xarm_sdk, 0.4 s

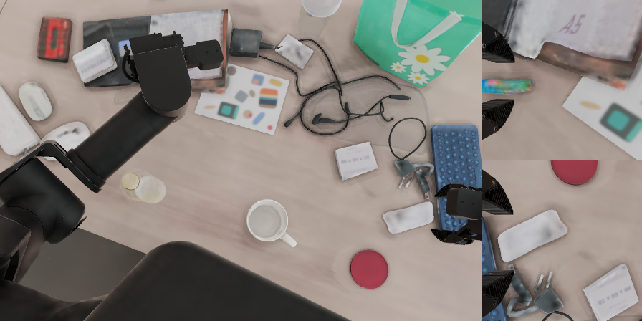R 324 -379 75, -4 23 -97, 99 16 0, 69. L 367 298 59, -9 13 -99, -81 -59 0, 47. Camera 151 23 940, 16 6 -99, 34 -94 0
right.set_servo_cartesian([323.8, -378.7, 75.2, 179.9, -13.6, 99.0])
right.set_gripper_position(557)
left.set_servo_cartesian([366.8, 298.2, 58.8, -179.9, 9.0, -53.9])
left.set_gripper_position(376)

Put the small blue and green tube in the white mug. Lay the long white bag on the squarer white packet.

right.set_servo_cartesian([314.2, -362.7, 54.8, 180.0, -5.8, 113.7])
right.set_gripper_position(550)
left.set_servo_cartesian([366.6, 292.1, 56.1, -180.2, 10.3, -54.6])
left.set_gripper_position(369)
